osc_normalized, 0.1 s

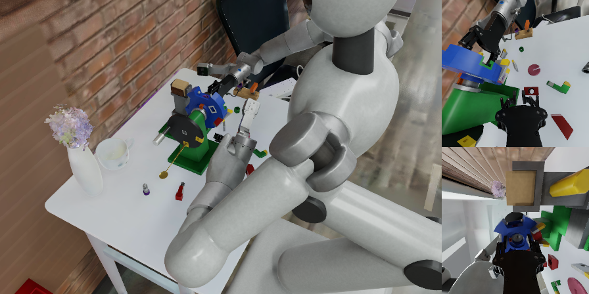R 427 -128 151, 13 99 0, 4 -1 -100, 55. L 323 -65 74, 48 -62 -62, -87 -30 -38, 16. Camera -76 710 983, 32 -60 -73, -88 -47 0

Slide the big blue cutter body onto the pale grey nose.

[0.002, 0.014, 0.000, 0.000, 0.000, 0.000, -0.56, 0.000, 0.000, 0.000, 0.000, 0.000, 0.000, 0.51]
